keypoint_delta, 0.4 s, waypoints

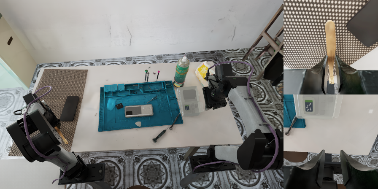R 326 745 425, -3 95 32, 99 0 11, 33. L -460 863 369, -15 97 21, 76 -2 65, 15. Camera 906, -1 83 56, 100 1 0

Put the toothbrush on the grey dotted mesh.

R500500500495500499504500500 L493519503489505475514504492
